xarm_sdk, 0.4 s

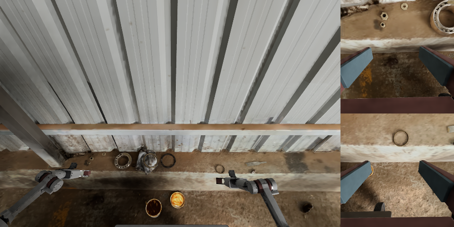R 489 -307 122, 46 0 -89, -1 -100 0, 78. L 532 521 121, 46 1 -89, -1 -100 -1, 78. Base. Camera 113 -1 1039, 70 1 -71, 0 -100 -1
right.set_servo_cartesian([488.6, -306.6, 121.6, -179.9, -27.1, -0.5])
right.set_gripper_position(850)
left.set_servo_cartesian([531.7, 520.7, 120.5, -179.2, -27.1, -1.0])
left.set_gripper_position(850)
base.move(0.0, 0.0, 0.0)

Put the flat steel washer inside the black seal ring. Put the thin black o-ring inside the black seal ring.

right.set_servo_cartesian([488.6, -306.6, 121.6, -179.9, -27.1, -0.6])
left.set_servo_cartesian([531.9, 520.9, 120.7, -179.1, -27.2, -1.1])
base.move(19.2, 0.1, -0.1)
